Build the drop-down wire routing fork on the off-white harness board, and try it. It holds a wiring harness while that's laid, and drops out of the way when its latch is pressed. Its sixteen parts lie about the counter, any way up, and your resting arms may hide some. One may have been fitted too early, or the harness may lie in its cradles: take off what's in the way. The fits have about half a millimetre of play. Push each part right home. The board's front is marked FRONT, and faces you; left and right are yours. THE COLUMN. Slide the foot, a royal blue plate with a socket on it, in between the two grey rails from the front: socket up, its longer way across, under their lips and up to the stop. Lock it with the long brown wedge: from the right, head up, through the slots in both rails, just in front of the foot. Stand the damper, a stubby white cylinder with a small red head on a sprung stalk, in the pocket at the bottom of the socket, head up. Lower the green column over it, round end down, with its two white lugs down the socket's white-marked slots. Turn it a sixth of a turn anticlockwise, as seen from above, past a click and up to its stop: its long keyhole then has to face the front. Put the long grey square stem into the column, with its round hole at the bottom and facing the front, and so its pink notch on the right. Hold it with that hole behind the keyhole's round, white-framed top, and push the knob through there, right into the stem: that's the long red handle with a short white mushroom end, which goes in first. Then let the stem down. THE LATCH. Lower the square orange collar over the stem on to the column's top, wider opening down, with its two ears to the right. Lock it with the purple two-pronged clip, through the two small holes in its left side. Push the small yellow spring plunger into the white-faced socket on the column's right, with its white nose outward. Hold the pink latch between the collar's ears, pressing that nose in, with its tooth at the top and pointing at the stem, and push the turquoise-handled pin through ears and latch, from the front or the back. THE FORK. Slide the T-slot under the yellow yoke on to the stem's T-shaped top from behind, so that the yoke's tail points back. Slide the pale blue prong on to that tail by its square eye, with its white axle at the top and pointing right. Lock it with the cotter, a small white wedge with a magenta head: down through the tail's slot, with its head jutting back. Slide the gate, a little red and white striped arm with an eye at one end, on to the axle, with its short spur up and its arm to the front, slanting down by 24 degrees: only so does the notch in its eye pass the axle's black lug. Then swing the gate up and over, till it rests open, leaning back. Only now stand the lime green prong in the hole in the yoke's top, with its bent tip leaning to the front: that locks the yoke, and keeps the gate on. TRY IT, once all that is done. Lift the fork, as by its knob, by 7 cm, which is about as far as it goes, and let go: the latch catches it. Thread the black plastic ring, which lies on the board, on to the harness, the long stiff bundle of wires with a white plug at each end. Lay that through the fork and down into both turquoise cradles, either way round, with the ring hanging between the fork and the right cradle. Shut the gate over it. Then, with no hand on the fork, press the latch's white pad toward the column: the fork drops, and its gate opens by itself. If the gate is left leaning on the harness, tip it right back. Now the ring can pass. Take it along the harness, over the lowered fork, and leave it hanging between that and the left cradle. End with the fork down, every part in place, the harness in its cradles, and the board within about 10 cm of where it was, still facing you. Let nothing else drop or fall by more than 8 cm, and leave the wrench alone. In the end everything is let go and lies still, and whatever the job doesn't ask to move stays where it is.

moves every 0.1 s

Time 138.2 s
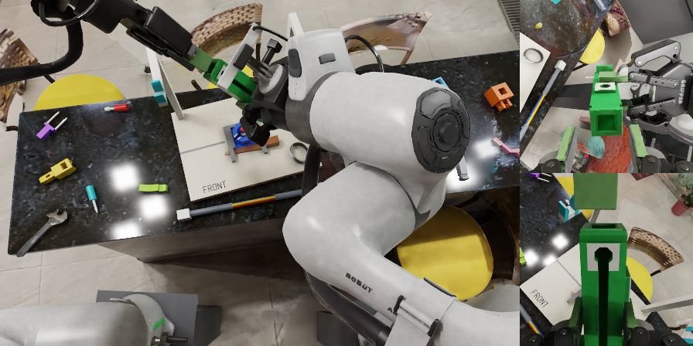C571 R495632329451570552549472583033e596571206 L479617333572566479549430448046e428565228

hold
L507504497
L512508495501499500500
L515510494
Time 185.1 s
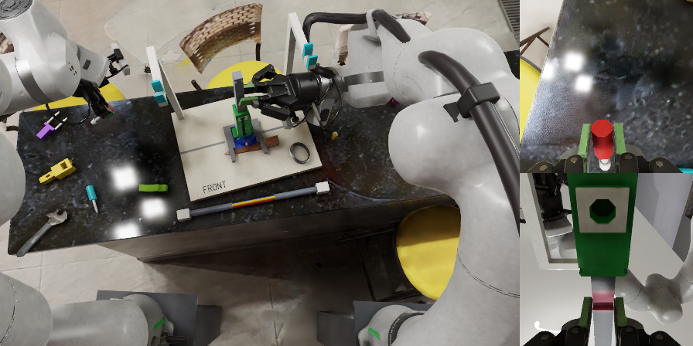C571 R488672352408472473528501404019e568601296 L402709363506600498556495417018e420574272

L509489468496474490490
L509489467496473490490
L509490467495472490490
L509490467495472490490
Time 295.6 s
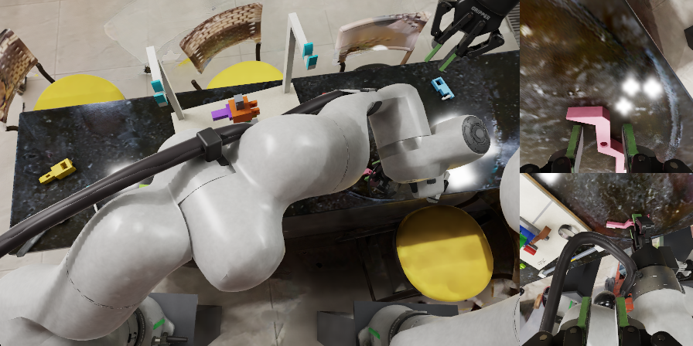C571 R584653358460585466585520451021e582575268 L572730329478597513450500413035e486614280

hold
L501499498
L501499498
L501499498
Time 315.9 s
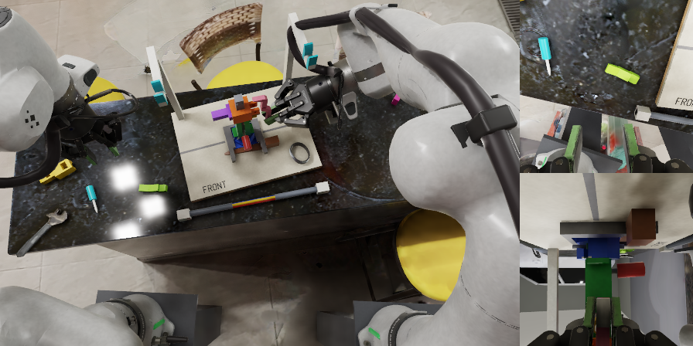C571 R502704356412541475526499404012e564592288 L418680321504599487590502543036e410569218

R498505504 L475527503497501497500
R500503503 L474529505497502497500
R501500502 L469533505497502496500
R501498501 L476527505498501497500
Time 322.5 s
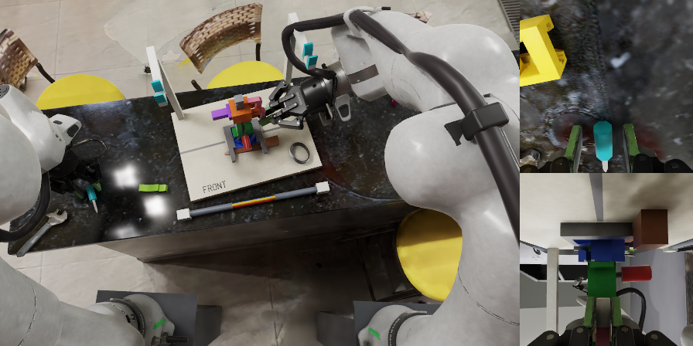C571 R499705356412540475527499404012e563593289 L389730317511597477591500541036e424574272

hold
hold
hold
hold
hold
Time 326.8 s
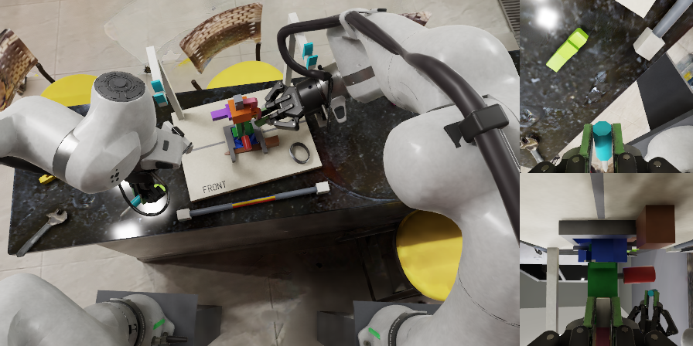C571 R497705355411540476526499403012e563593288 L435698305480596480570500429016e410567227

L534481504502526498490
L535481506502526498490
L536481508502527497490
L537481511503527497490
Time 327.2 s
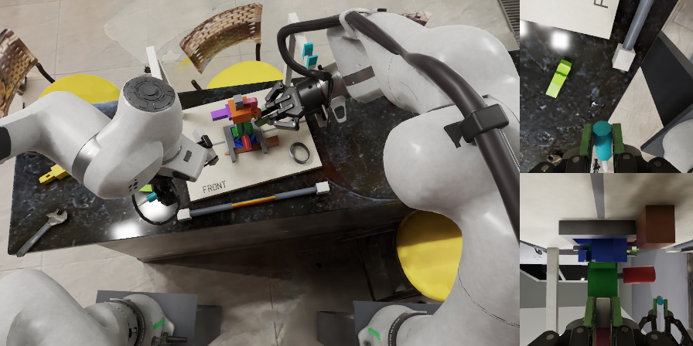C571 R497705355411540476526499403012e563593288 L445695306478597488548500413016e408568226

L537482513504527496490
L537484515505527496490
L537485516505528496490
L535487518506528496490
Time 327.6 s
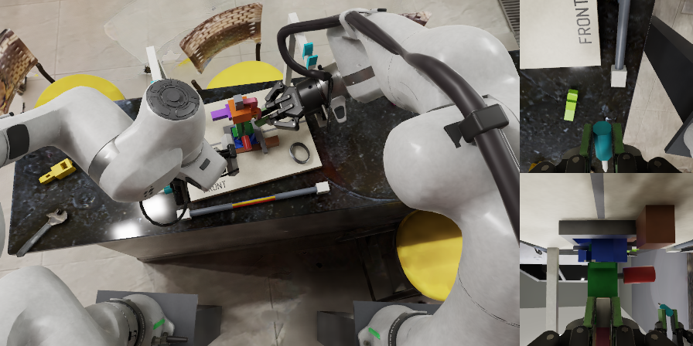C571 R497705355411540476526499403012e563593288 L456692308480598496523501403016e408568227

L534488519507528496490
L532489522508528496490
L531490523509528496490
L530491524509528497490
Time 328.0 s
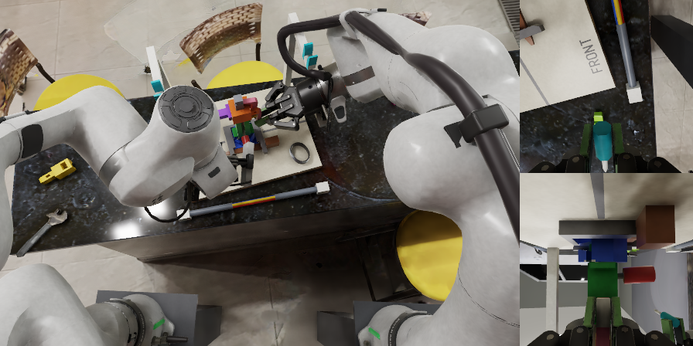C571 R497705355411540476526499403012e563593288 L465690313485599507495506400016e407568228

L529493524509527497490
L527495523509527497490
L523497521508525498490
L518498517507520498490
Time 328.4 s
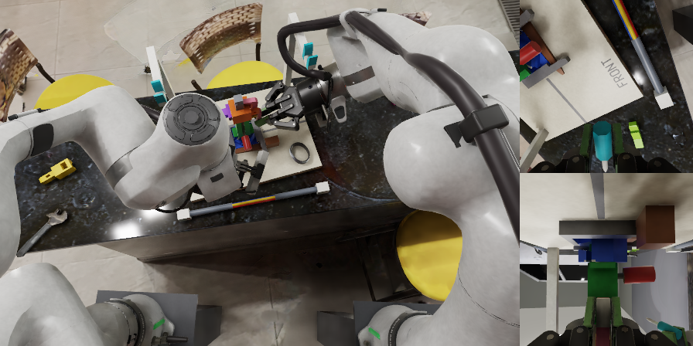C571 R497705355411540476526499403012e563593288 L472688318492598518470514406016e408567229

L515499514506518499490
L513500513506516499490
L512500512506515498490
L511500510505513498490e496500508
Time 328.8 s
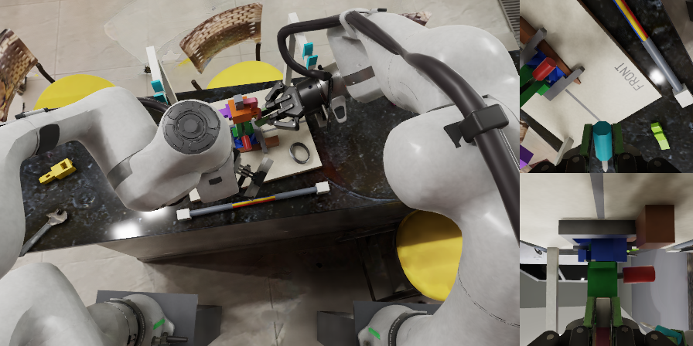C571 R497705355411540476526499403012e563593288 L475688321496597523456519412016e408567230

L510500510506514498490
L511499510506516498490
L511498509507517498490
L508498507505513499490
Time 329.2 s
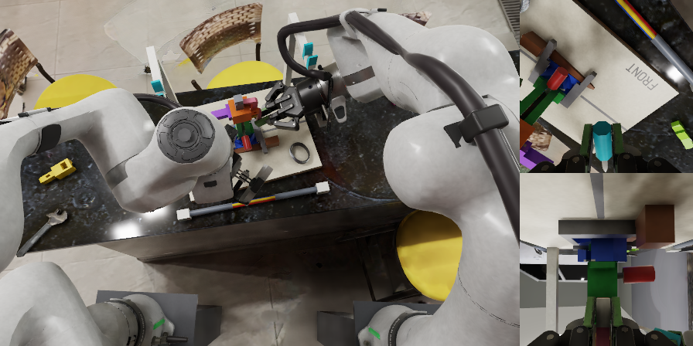C571 R497705355411540476526499403012e563593288 L478688323500596528444524421016e407568231

L506498505504508499490
L505498504502504499490
L504498503502503499490
L504498503502502499490
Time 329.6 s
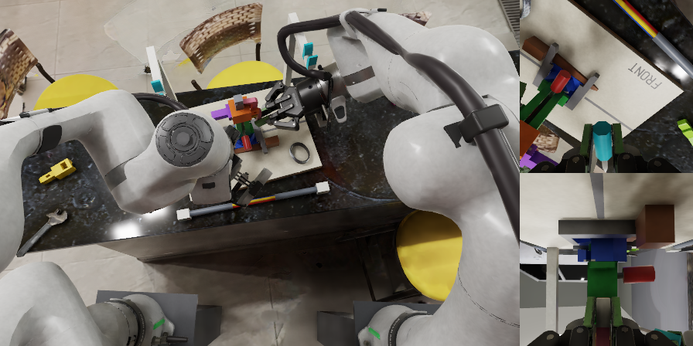C571 R497705355411540476526499403012e563593288 L478688323501596530440524424016e407568232

L503498503
L502498503
L501499502
hold
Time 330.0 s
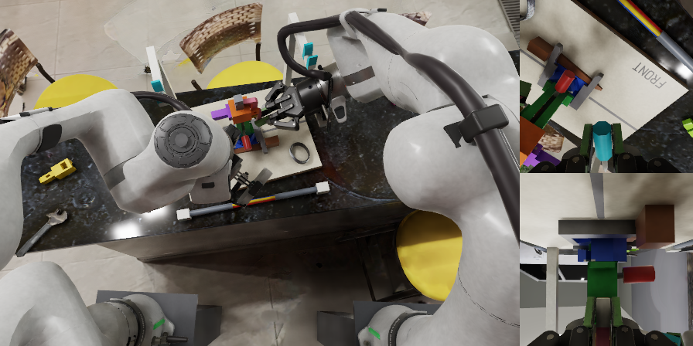C571 R497705355411540476526499403012e563593288 L479688324502595531439526425016e407568232

hold
hold
hold
L508499502499507502490
L516498505497515505490
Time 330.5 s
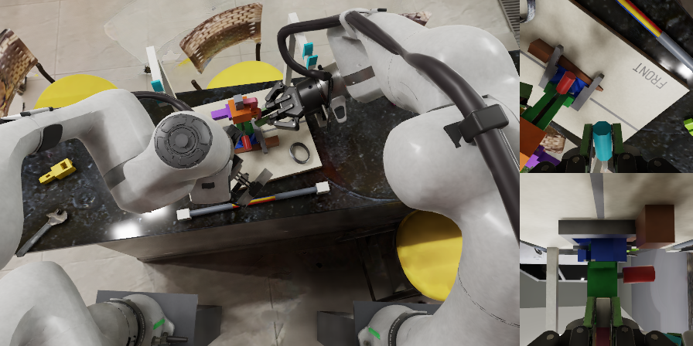C571 R497705355411540476526499403012e563593288 L480687324503595531437526427016e407568233

L527497509497521506490
L534496512496524507490
L533498511498524506490
L530500509499523505490
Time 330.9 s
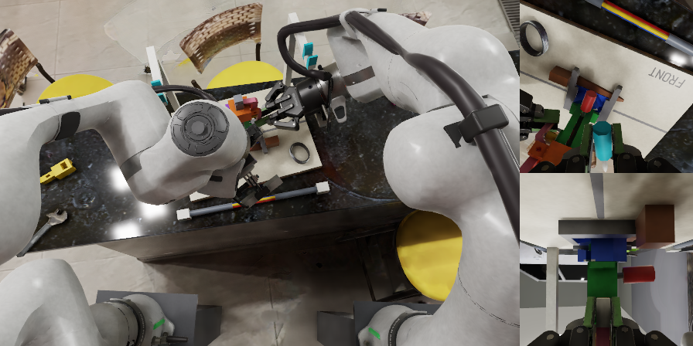C571 R497705355411540476526499403012e563593288 L489686325507596528420522444016e409567238

L527502507501521503490
L526503506502519501490
L527505506503518499490
L529508507504518498490
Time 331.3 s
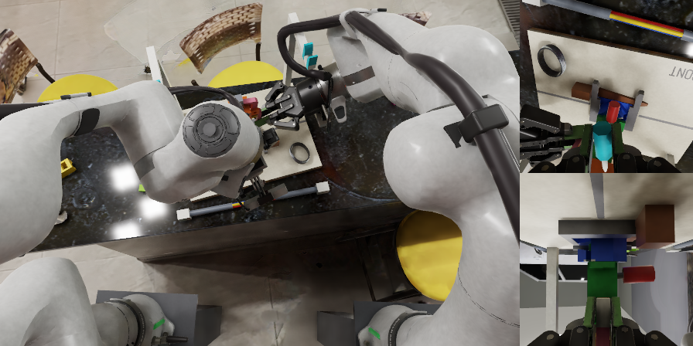C571 R497705355411540476526499403012e563593288 L497686326513595530411524462016e413566241

L521507507503512499490
L515509512502509500490
L510509517502507500490
L508508521502506500490
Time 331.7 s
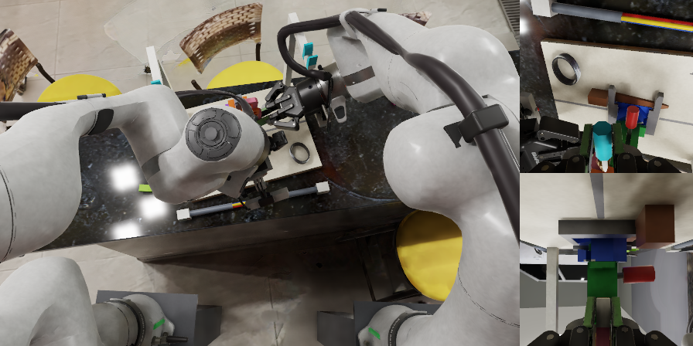C571 R497705355411540476526499403012e563593288 L501688328518593531408527472016e417566244

L507508520502505500490
L505506518501503501490
L503504516
L502503516
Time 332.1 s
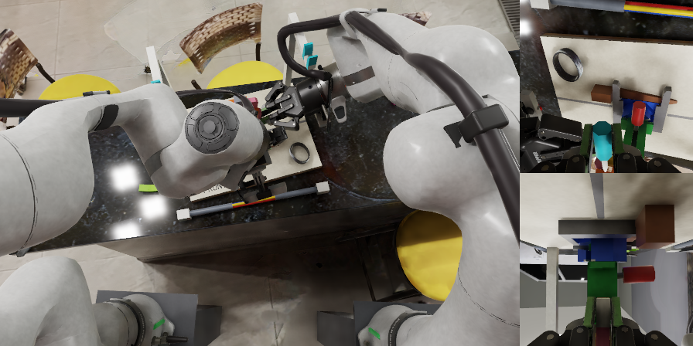C571 R497705355411540476526499403012e563593288 L501690331519593531407528474016e421566246

L502502516
L501502516
L502502513
L502502510
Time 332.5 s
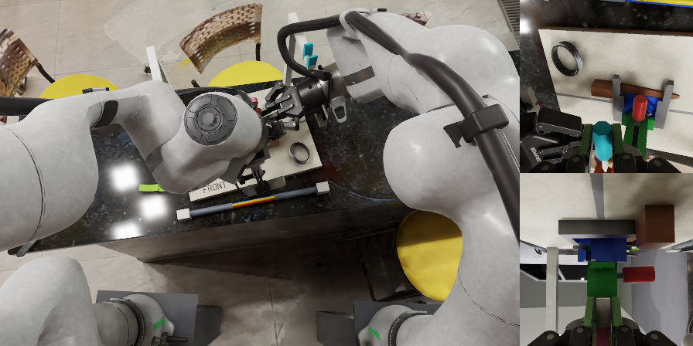C571 R497705355411540476526499403012e563593288 L501690334519593531407527475016e422566247

L503501507
L503501506
L503501505
L502501505
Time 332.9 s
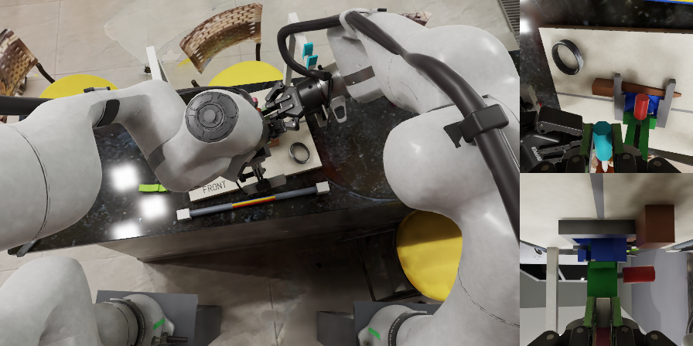C571 R497705355411540476526499403012e563593288 L501690335519593531407527475016e423566248

L502501503
L501501502
hold
hold
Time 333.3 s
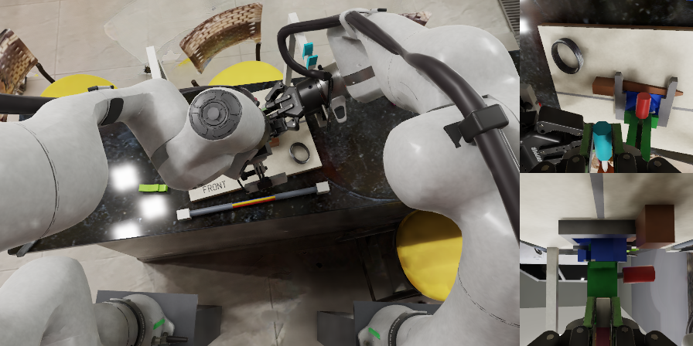C571 R497705355411540476526499403012e563593288 L501691336518593531407526475016e425566248

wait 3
L499499500
L499499501
hold
L499499502
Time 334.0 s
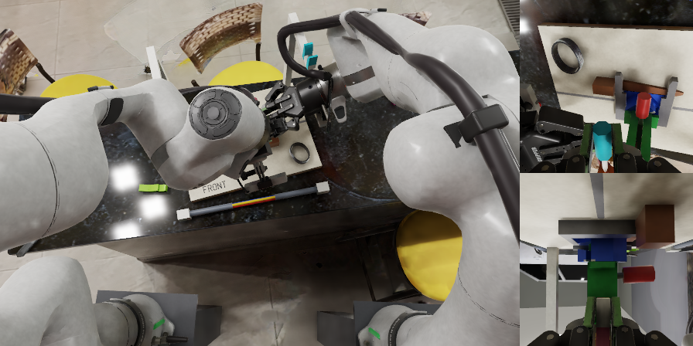C571 R497705355411540476526499403012e563593288 L501691336518593531407527475016e425566248

L499499502
L498499503
L498500503
L498500503
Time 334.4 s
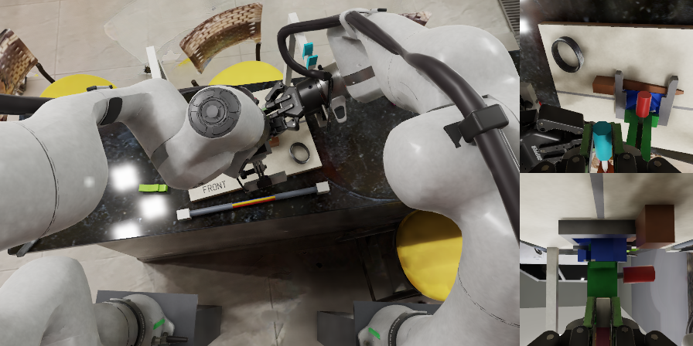C571 R497705355411540476526499403012e563593288 L501690337518593531407527475016e425566248

L499500503
L499500503
L499500503
L499500504
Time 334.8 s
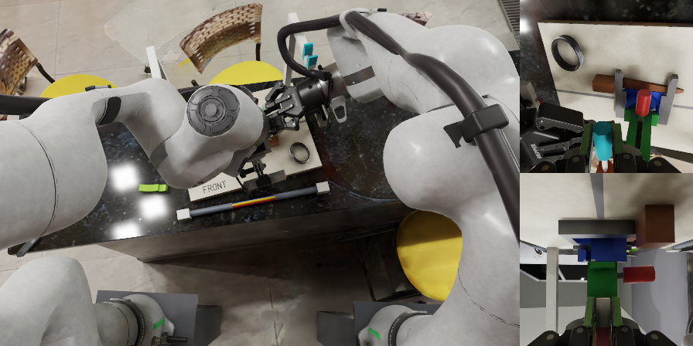C571 R497705355411540476526499403012e563593288 L501690337519593531407527475016e425566248

L499501504
L499501505
L499501505
L499501505
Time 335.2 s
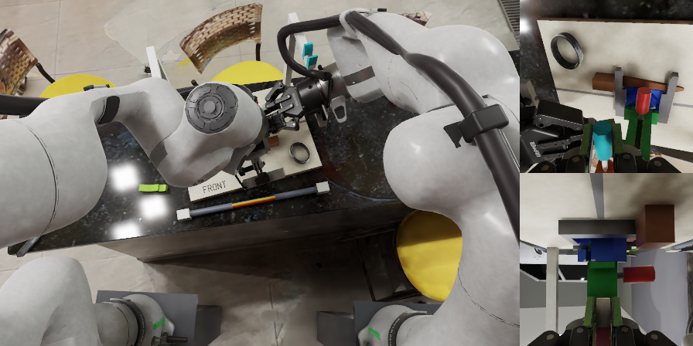C571 R497705355411540476526499403012e563593288 L500690338519593531407527475016e425566248

L499501507
L499501508
L499501507
L499501505
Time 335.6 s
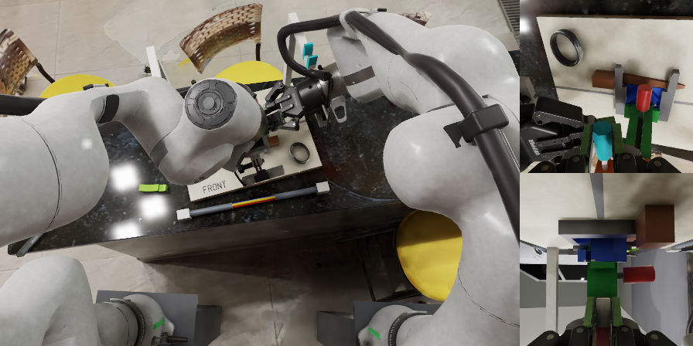C571 R497705355411540476526499403012e563593288 L500690339519593531407527475016e425566249

L500501503
L500501503
L500501502
L500501502
hold
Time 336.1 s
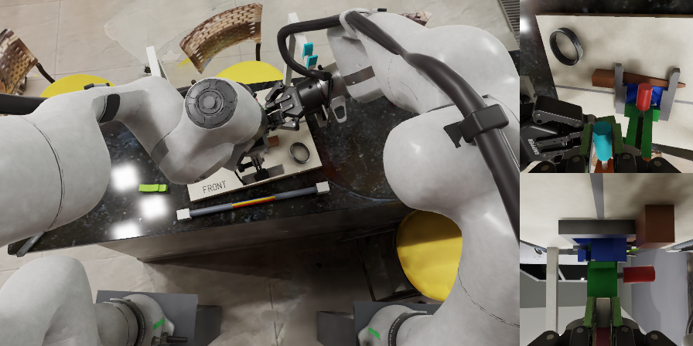C571 R497705355411540476526499403012e563593288 L500690340518593531407527475016e426566249

hold
hold
hold
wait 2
L499499504
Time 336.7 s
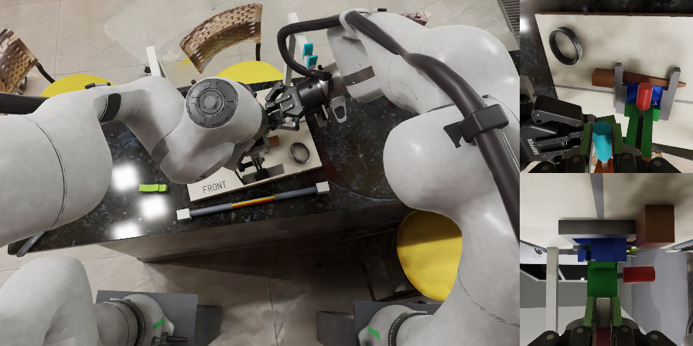C571 R497705355411540476526499403012e563593288 L500690340518593531407527475016e426566249

L498499508
L498500508
L498500509
L497499510
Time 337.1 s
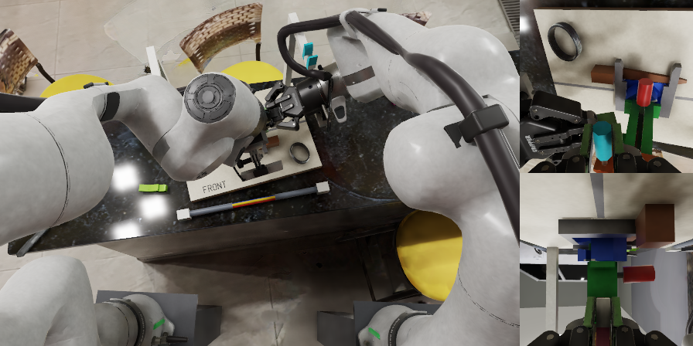C571 R497705355411540476526499403012e563593288 L500691342518593531407527475016e427566250

L497499510
L497499510
L497500511
L497500511
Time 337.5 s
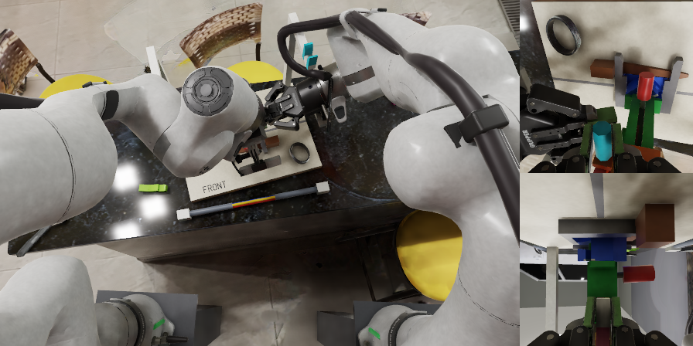C571 R497705355411540476526499403012e563593288 L499691345519593531407527475016e428567251

L498500508
L499500505
L499499503
L499499502
